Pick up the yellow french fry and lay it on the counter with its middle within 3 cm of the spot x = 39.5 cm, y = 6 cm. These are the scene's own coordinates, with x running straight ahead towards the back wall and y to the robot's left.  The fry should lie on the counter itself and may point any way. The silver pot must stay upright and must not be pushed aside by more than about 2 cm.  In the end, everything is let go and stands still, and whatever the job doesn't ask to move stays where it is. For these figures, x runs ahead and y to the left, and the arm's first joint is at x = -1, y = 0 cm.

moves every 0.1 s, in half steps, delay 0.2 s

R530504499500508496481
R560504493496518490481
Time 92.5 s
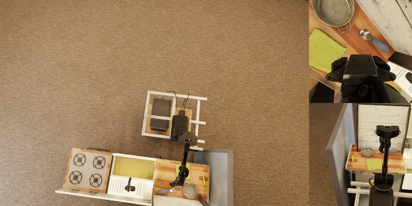C576 R533837197484596476575527560056

R570502493496514488489
R572506495496514488500
R574508497498518488500
R572508497498516488500
R574510495498516488500
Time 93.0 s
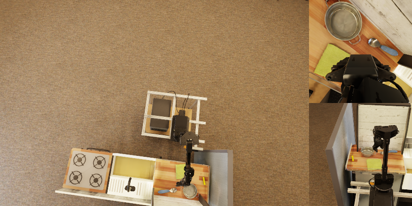C576 R545838196488596475584524550039

R576510495498518488500
R572508495498516488500
R574508497498514488500
R578506493496518486500
R574506493498516488500
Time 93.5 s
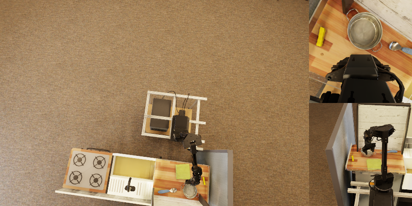C576 R561841198492597478592516537039

R576508493498516488500
R574510493496518486500
R568512495496514488500
R546506495498508492500
R532514493498506492500
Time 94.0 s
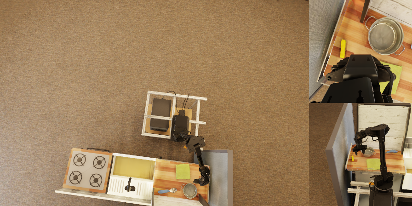C576 R577844198497598478597508523039

R524522492496508492500
R522524494498508494500
R518522496500506496500
R516518494498506496500
R516514494496506496500
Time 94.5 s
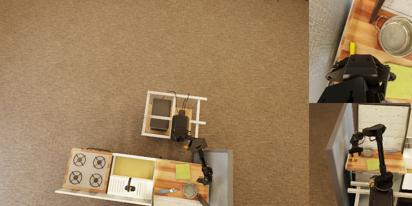C576 R583848198499597478598505519039

R516510494496504494500
R514512494498504496500
R512512492498504496500
R512510494498504496500
R510502494
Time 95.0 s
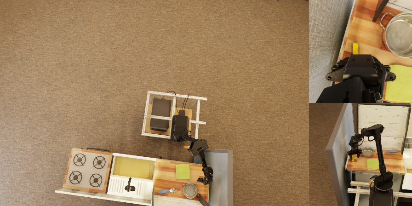C576 R585852198500597478599504516039

R508498494
R508498492
R508498492
R506498494
R506498494
R504498496
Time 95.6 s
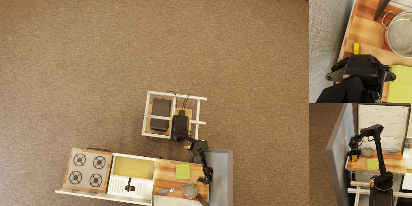C576 R585853198501597477599503516039

hold
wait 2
R502506498
R504512500
R504514500
R502514502
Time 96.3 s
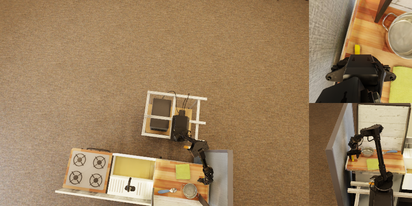C576 R586853197501597476599502515039

R502514500
R504514502
R500516502
R500514500
R498516502
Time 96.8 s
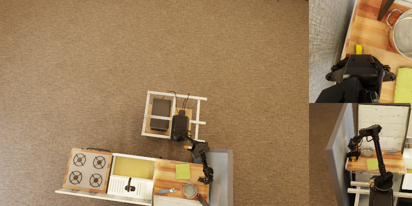C576 R587856197502597476599501514039

R498520502
R494524504
R500500500500500500500
R500500500
R496506502
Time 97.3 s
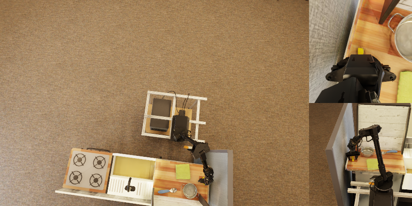C576 R588856195504596474599500514038

R498506502
R498506502502500502463
R498506502502500502463
R496508504502500502477
R494506504502500502490
R494506504502500502490
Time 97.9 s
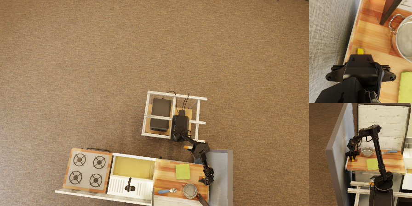C576 R589856195504596473599500514011

R496504502502500502490
R496504500
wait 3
R498464500500496500490
R496426500500494500490
R476422486500492498490
R457432469496492494490
R456456471
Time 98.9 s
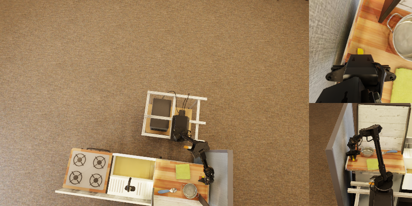C576 R587853197502597477598503520011

R450472473496500498490
R441480469496494498490
R441484469498498496490
R439484469498500496490
R435484467498496498490
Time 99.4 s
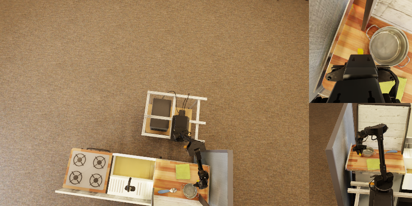C576 R575847191504597477596503526011

R444486471498496498490
R439488469498498496490
R435490467500496498490
R442490471500498498490
R440492471498500498490
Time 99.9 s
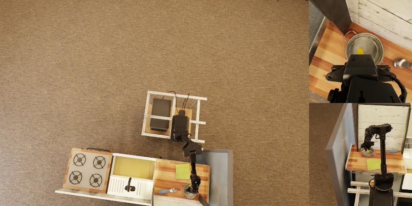C576 R562845184506597477594502533011

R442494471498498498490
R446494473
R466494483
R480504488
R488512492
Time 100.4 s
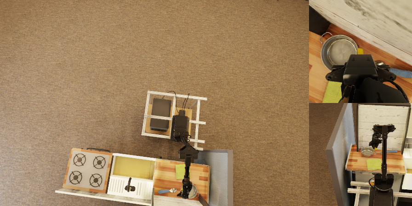C576 R548846177506597478594502535011

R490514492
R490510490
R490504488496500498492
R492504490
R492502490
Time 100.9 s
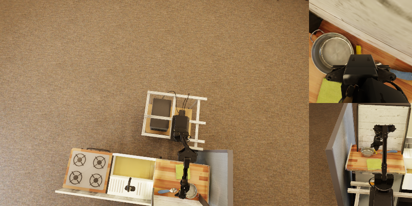C576 R546851177507598481593500536000

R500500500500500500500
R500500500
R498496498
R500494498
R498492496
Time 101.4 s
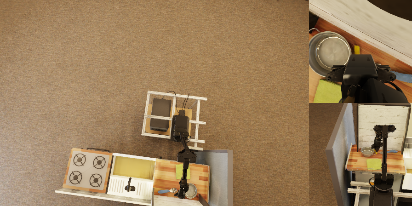C576 R545853177507598481593500536000

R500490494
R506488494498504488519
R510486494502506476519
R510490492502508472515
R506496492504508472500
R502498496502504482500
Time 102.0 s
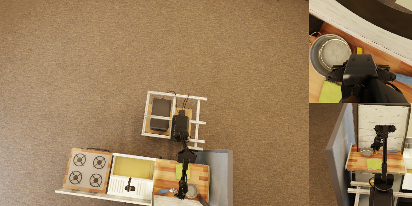C576 R547853176517597481594490533018

R500496496500502494500
R500492496
R500492498
R500492498
R500492498
R500494498
R500496498
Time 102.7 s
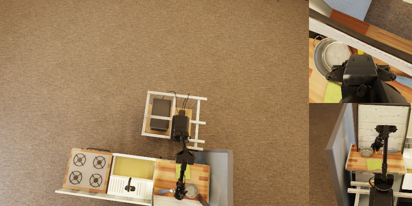C576 R547853176525595483593481531019

R502496498
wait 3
R496502500
R494506502
R494510502
R496516502
R498514502
R500514502
R498516500
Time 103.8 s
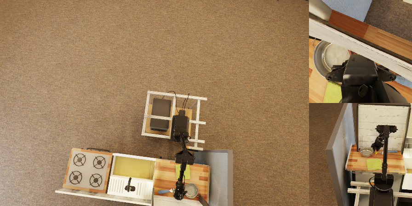C576 R547853175526595483593480530019

R498520500
R498522500
R498520500
R498522502
R500516500500500502481
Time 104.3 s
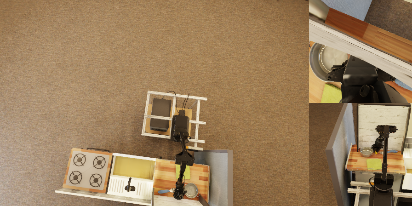C576 R547856175527595482593480531019

R500500500500500500481
R500500500500500500489
R500506502500500500489
R500504500500500500489
R498488500498500510490
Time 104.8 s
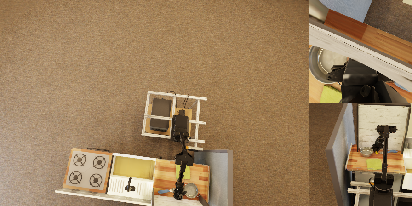C576 R547856174527594481593480531013

R496470500496500520490
R498464496495496530490
R504462492491494534490
R510490494492494522490
R512512496496496506490
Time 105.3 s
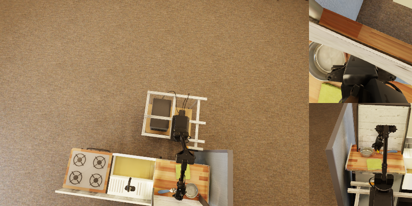C576 R544852174513597480595493529012

R506522500
R504522502
R504520504
R504520504
R504520502
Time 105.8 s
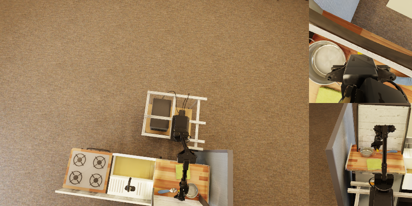C576 R545852173507597477595500531012

R504524504
R504522504
R506514502
R506508502
R506506502
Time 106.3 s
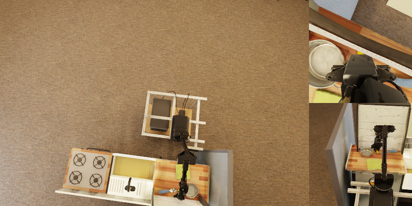C576 R545856173507597477595501530012

R506506502
R504506502
R504504500
R504504502
R502504502
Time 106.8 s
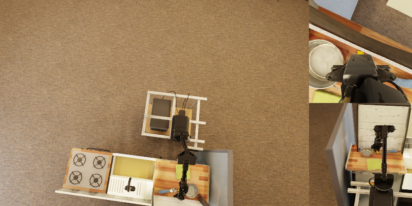C576 R545856173507597476595501530012

hold
hold
R502500500500498500514
R502500500500498500510
R502502502500500500507
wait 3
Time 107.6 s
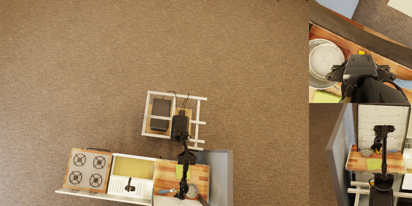C576 R545857173507597477595501531021

R498460498
R498424500
R502396520498500500535
R503382538496500502535
R502420526496500502523
R500468510498500500505
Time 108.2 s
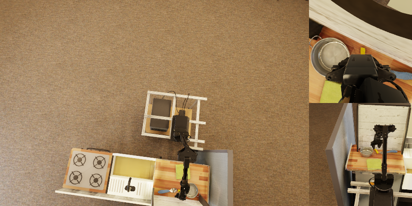C576 R546845176507597478595500532042

R498494502
R498498504
R498496502
R498496502
R498496500
hold
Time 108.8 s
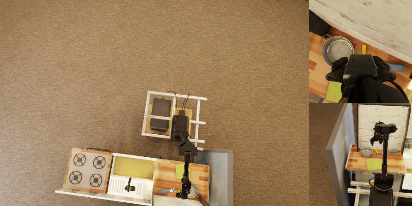C576 R546837178507597476595501532056

hold
hold
hold
hold
hold
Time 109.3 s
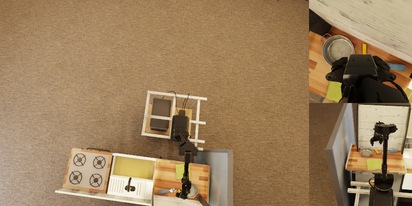C576 R546837178507597476595501532056

hold
hold
hold
hold
hold
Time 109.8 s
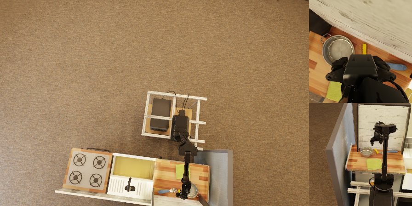C576 R546837179507597476595501532056

hold
hold
hold
hold
hold
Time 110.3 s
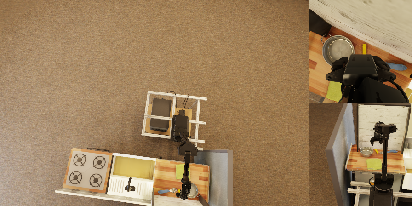C576 R546837179507597476595501532056

done
